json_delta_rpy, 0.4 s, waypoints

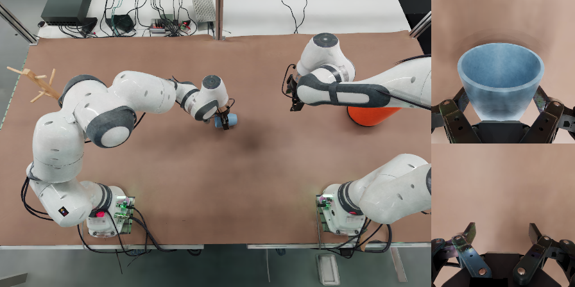R 406 -301 197, 0 0 -100, -99 -11 0, 84. L 406 -24 27, 4 -20 -98, 99 14 1, 84. Camera -105 25 1037, 35 1 -94, -1 -100 -1

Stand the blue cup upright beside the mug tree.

{"right": {"position": {"x": 0.2, "y": -0.1, "z": -0.2}}, "left": {"position": {"x": -3.9, "y": 3.8, "z": -0.4}, "rotation": {"roll": -1.7, "pitch": 0.5, "yaw": -0.5}, "grip": 0.52}}
